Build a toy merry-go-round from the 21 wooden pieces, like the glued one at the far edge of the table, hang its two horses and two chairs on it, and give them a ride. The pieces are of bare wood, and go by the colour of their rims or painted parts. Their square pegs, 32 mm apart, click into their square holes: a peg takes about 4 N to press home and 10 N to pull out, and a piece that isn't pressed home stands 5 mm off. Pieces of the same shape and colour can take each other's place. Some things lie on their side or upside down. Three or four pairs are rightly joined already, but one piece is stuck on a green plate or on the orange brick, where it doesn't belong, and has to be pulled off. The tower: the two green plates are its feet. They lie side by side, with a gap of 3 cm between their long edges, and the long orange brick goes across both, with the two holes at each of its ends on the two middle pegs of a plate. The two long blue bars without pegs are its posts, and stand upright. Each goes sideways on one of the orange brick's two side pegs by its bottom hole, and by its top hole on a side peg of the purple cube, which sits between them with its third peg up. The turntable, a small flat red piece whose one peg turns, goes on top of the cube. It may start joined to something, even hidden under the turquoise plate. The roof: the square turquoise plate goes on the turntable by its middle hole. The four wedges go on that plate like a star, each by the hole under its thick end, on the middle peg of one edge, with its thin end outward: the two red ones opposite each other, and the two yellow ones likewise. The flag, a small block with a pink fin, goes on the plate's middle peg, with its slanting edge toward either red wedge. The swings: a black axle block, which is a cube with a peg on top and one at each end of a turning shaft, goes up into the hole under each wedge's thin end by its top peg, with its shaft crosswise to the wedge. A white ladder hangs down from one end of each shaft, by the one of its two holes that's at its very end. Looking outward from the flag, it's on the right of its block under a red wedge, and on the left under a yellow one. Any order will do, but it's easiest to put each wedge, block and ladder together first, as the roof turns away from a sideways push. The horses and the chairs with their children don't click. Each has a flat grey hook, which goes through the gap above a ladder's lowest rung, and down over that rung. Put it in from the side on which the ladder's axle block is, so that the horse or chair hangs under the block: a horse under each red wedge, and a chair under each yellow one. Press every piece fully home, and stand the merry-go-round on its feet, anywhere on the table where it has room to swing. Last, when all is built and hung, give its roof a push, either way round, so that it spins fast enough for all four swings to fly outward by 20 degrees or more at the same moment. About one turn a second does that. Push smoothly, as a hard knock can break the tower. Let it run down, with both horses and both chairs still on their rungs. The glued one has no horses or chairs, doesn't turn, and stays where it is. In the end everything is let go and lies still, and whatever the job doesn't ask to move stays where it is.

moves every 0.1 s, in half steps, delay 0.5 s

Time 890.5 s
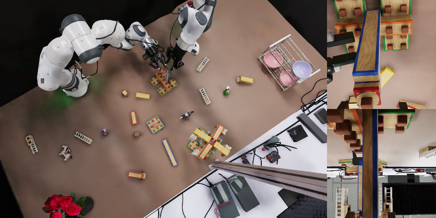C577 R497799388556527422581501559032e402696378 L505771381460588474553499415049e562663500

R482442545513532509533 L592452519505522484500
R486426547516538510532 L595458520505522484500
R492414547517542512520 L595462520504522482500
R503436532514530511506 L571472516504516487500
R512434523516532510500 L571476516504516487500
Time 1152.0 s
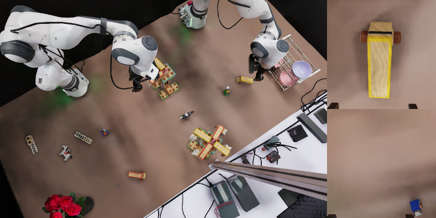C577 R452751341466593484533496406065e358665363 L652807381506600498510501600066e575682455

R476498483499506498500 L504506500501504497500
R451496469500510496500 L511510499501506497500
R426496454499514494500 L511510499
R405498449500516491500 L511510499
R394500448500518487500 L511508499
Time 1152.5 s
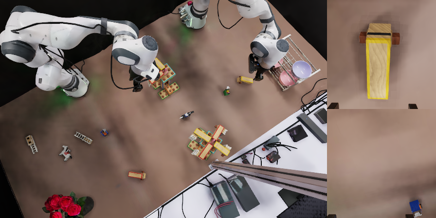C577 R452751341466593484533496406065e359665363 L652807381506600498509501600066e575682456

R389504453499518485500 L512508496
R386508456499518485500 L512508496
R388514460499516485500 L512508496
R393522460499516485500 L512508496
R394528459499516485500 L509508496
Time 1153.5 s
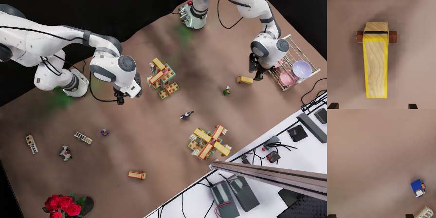C577 R431753325469595491515496401065e340663363 L653807382506600498512501599066e575682456

R403544457493514486500 L503496496e512498505
R403548459493514486500e412518535 L502496499
R405550462494512487500e418520537 L502494504
R406552464494512487500 L499494503
R408554463496510487500 L496496502
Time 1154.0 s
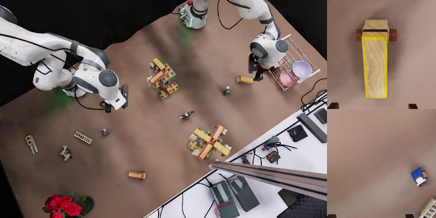C577 R417759316474596496503497400065e329663365 L653809381507600498512501599066e575682455

R411556466496510487500 L494496501
R412556468496508487500 L495496503
R415558469496508487500 L495496503
R417560472496506487500 L496496502
R420562473496506487500 L496496502
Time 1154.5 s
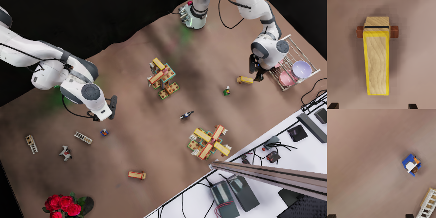C577 R404766307478597498491496401065e321664368 L654809381507600498513501599066e576682455

R421562477496506487500 L497498504
R425562479497506486500 L496498504
R428562480497506486500 L496500504
R429564479497506486500 L496502506
R431566479496508488500 L496502506
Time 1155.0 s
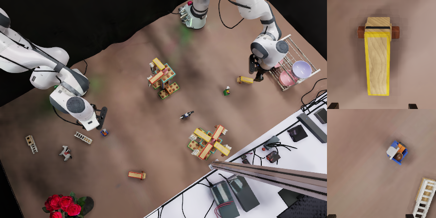C577 R391776298483598499479496402065e317666370 L654809381507600498512501599066e576682455

R434568479496508488500 L496502504
R436572479497506490500
R437576476498506492500
R438576475499506494500
R455562487
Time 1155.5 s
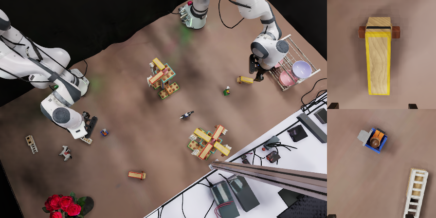C577 R377787290490599500467497406065e315666371 L654808381507600498512501599066e576682455

R461556488501500497500
R468550494501498497500
R470546493500498496500
R476538496
R479534499500498496500
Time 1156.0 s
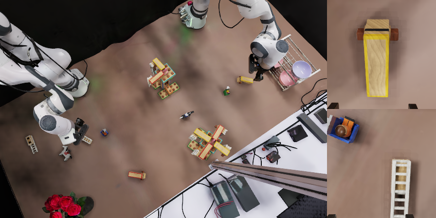C577 R366796283496600500458498409065e316666369 L653808381507600498512501599066e576682456

R486530503
R490526503
R493526504500496496500
R496522506
R496522506500496496500
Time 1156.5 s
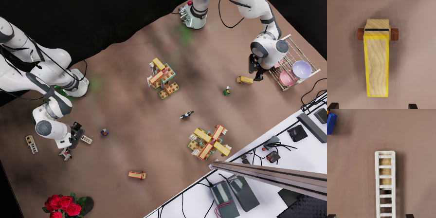C577 R358804279498600500453499412065e320665363 L653808381507600498512501599066e576682456

R496522506502498495500
R499522507502496495500
R503518510502496495500 Le509498504
R505516511502494495500 Le509498504
R509512513502494495500
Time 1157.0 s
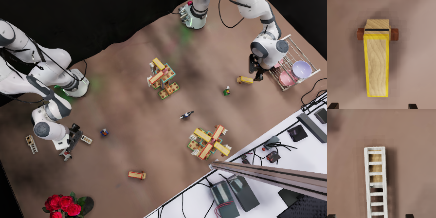C577 R355806277498600500451499413065e322664361 L653808381507600498512501599066e576682456

R512512514502494495500 L504498498
R512510514500494496500 L504496500
R512510514501494497500 L504498498
R513510516501494497500
R511510517
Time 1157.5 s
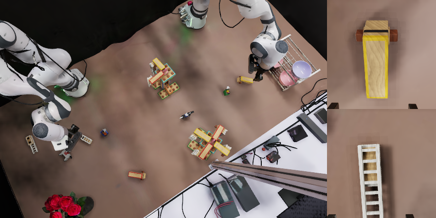C577 R353808276499600500450499413065e323664359 L653809381507600499512500599066e577682456

R509508513
R506504508
hold
hold
hold
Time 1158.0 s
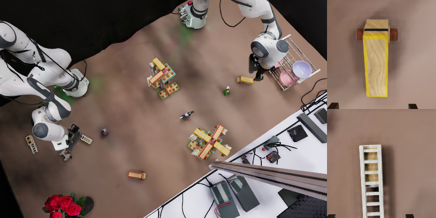C577 R353808276499600500452499413065e323664359 L653808381507600498512501599066e577681456

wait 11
R508506494 L494514501
R516516487 L487528500
R530532480 L480550501
R536548473 L477568503
R533564468501498506500 L481578503
R526574462501496511500 L485582501
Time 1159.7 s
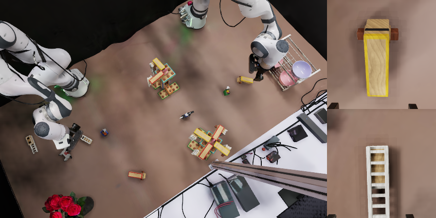C577 R355810278500600500453500412065e323664358 L653808381507600498512501599066e577681457

R513582464500496513500 L493580499
R504584467498496514500 L498572496
R494568474498496514500 L503552496
R488562481500496513500 L504540494e519522484
R489552487501496511500 L504528491e520516490
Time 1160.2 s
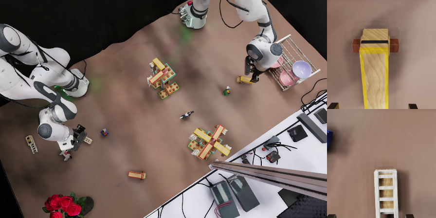C577 R363813276507600500451503413065e331664352 L650816381508600499513500599066e577684454

R488546490501496506500 L504522491
R487536493501498506500 L507516492
R486532494 L506514495
R488530495 L505514493
R491530496 L505516493
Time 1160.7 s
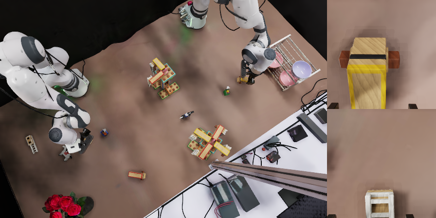C577 R366825273503600500452501412065e352668342 L649827382508600500512499599066e579688449

R489528496 L505514493
R489528496 L506516495
R489528496 L506516495
R489526496 L505512493
R489526496 L505510493
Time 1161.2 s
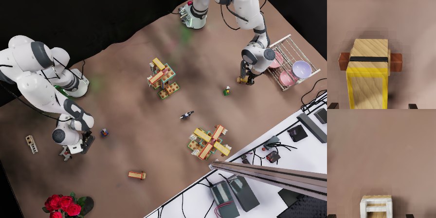C577 R366829272502600500452501412065e358670338 L649829382507600499511500599066e581689449

R489522496 L505508493
R489518496 L505508493
R489516496 L505508493
R490514498 L505508493
R490514498 L502506495
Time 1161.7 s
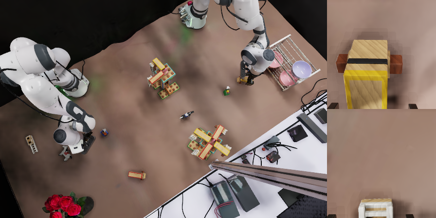C577 R366832272502600500452501412065e361672336 L649831382507600499511500599066e581690448

R493512499 L501504497
R495510498
R497506499
hold
L498496501
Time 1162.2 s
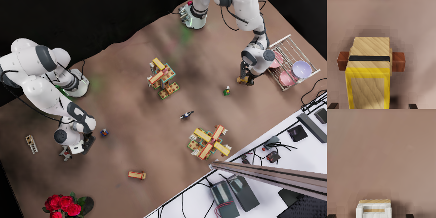C577 R366833272502600500452501412065e362672335 L650831381508600499511500599066e581691448

R502496499
R502496499
R501496502
R501496502
R501496502
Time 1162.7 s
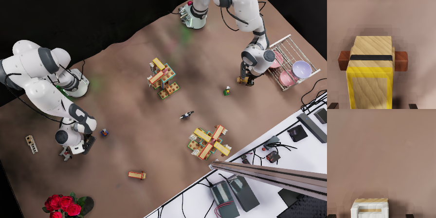C577 R365835272500600500453500412065e363674333 L650832381507600498512501599066e581692447

R501496502
R501496502
R501496502
R501496502
R501496502
R501496502
R501496502
R501496502
R501496502
R501496502 L497500504
R501496502 L497500504
R501496502 L497500504
R502496504499500498460 L497500504501500502460
R502498504499500498460 L497500504501500502460
R500500504500500500460 L499500503501500502460
R500500504500500500460 L499500503501500502460
R498502505500500500468 L501500502500500500468
R500502504500500500468 L503500501500500500468
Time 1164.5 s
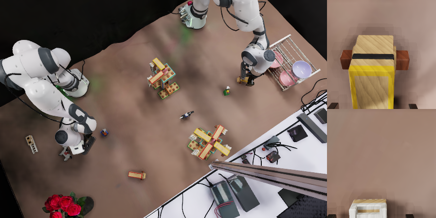C577 R365834271500600500453500412065e363674333 L650832381507600498512501599065e581691447

R499502503500500500468 L502500499500500500468
hold
hold
hold
hold
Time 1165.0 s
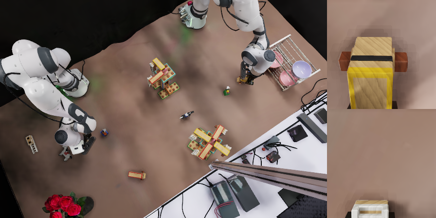C577 R365834271500600500453500412032e363673334 L650832381506600499512501599032e581691447

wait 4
R500482500 L500482500
R500464500 L500462500
R504442503502496499490 L496442497
R512424505503496496490 L495426498497502499490
R534416514504492491490 L479418493494504496490
R549414522504490487490 L462416490491506496490
R563418529504486487490 L438420488488506495490
R569422530504486487490 L423422485487506493490
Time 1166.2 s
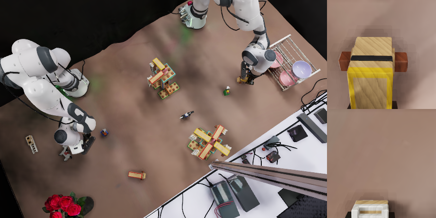C577 R364833271500600499453499412032e361672335 L650830381506600498512501599032e581690449

R570430528504486487490 L420428482487506491490
R566436525504486489490 L423434480487504491490
R547452519504490494490 L445452487489500492490
R547456519503490496490 L449454487489500492490
R550456520503488496490 L450454485487500491490
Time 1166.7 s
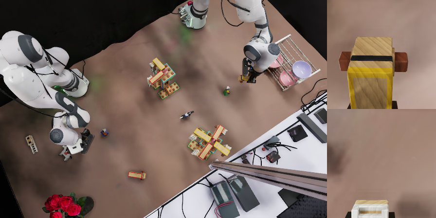C577 R370820272505600501461502408032e348666344 L644815376504600491514508599032e578682456

R544462516503490496490 L457460486488500490490
R555454517503488496490 L445452479487500491490
R563444520504486494490 L434446475485500492490
R575434521504482494490 L424436469483500493490
R584428521504480491490 L419432467481500494490
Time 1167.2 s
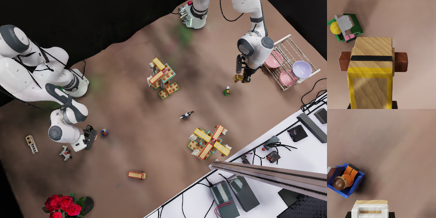C577 R382811277513599503470507405032e337664350 L631804371504598483519516597032e573675465

R586424520504478491490 L416430466481502494490
R588426519504478489490 L416430466479502493490
R589426521505478488490 L415430464479502493490
R589428521505480488490 L413430465479502495490
R589428522505480488490 L411430464479502495490
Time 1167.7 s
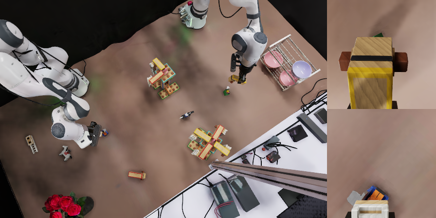C577 R391805281518598505478509403032e332664353 L621797367506597475522523595032e569671471

R591428521505478488490 L411430462478502496490
R592428523506478490490 L411430462478502496490
R591428521506478490490 L411432462479502497490
R591430521506478490490 L410432462479502497490
R591430521506478490490 L409430461479502497490
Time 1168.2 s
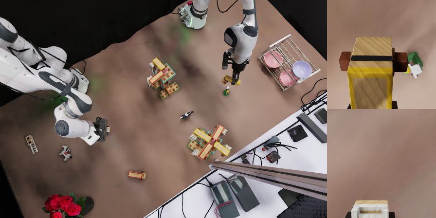C577 R409792286525596510495511401032e327664355 L604783359507593464526533591032e567667481

R591432521506478490490 L408430459478502496490
R590432520506478490490 L408430459477504498490
R592436519504478491490e551496495 L408430459477504498490
R591438517505478493490e560496495 L407430457477504498490
R592444514504478496490 L409428456477504498490
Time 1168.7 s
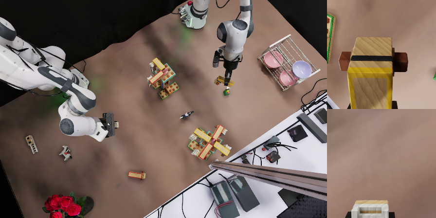C577 R425780292532593516510513401032e327664355 L589770352507588453530543585032e565665487

R594450509503480496490 L407426453478504500490
R597454507503480496490 L406426451478504500490
R603458509501478497490 L407426448478504500490
R604458511502478499490 L404426447478504500490
R606458510502478499490 L404426447478504500490
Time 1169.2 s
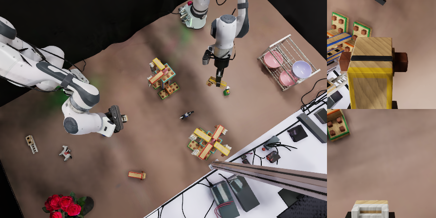C577 R441766299540588524526514404032e329664354 L573758346507582443534552578032e564664491

R606456510502478499490 L404428447478504500490
R606456507501478497490 L405428445478504500490
R607458509501478497490 L407432444478504500490
R607458509501478497490 L411436442478504500490
R606460510499478498490 L421450445480504501490
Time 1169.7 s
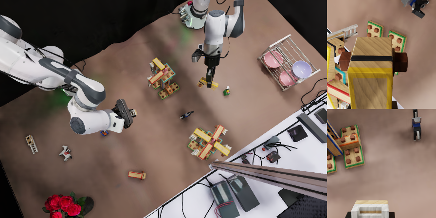C577 R456754304545584531540512409032e335664354 L557745340506575434538560571032e563664492

R604462511499478498490 L434462448485504501490
R583478505499484503490 L451480455490502503490
R583480505499484503490 L462490461491502504490
R587478508498482501490 L466494463493500504490
R575486507499486503490 L469496469493500504490
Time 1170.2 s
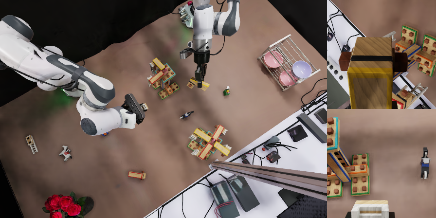C577 R470743308547580538552510415032e345664353 L543733335505567426541566562032e561664492

R580482509498484501490 L470498472495500503490
R586480511498482501490 L474502475
R573488508499484503490 L477504476
R580484507499484503490 L479506477
R584484507498484501490 L479506477
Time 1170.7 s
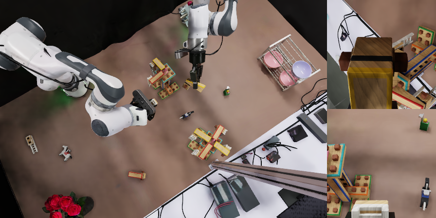C577 R484733312548575545563507423032e357666353 L537726331504562422543570558032e560664490

R572492504497486504490 L483506479
R572496504497486504490 L487504484
R568498506498486505490 L493502490
R566500507498486505490 L498498496
R555508504498490505490 L501496502
